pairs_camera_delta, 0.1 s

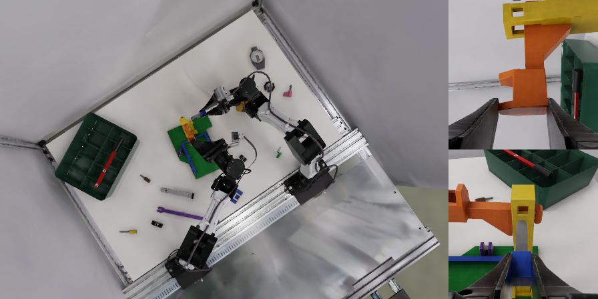R -79 -136 1220, -91 42 -4, -42 -91 7, 16. L -104 -23 1213, -64 -75 14, 4 15 99, 38. Camera 1425, 0 -8 -100

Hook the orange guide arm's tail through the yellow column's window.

R: position x=+0 y=+0 z=+0 rotation rx=-0.1 ry=+0.1 rz=+0.0 grip=-16 | L: position x=+2 y=+1 z=+7 rotation rx=+2.2 ry=-1.3 rz=+0.5 grip=-38
